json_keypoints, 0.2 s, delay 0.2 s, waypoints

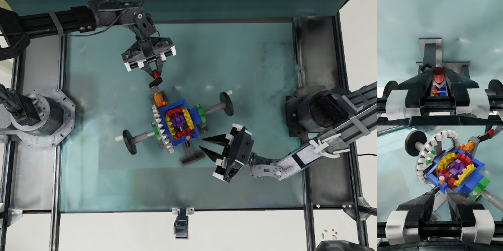R -112 -71 161, 33 80 -50, 92 -40 -3, 19. L 122 80 111, -40 -14 -90, 35 -93 -1, 13. Camera -161 -10 797, 16 -2 -99, -2 -100 2
{"right": {"points": [-151.0, -166.8, 221.4, -129.5, -63.1, 161.7, -93.6, -78.7, 160.4]}, "left": {"points": [170.1, 96.9, 219.2, 127.4, 64.8, 110.5, 115.9, 95.3, 111.0]}}

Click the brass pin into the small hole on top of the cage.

{"right": {"points": [-150.4, -172.3, 221.3, -129.5, -69.1, 160.3, -92.8, -84.9, 159.2]}, "left": {"points": [169.9, 97.3, 219.0, 126.5, 67.1, 110.3, 116.4, 93.6, 110.7]}}
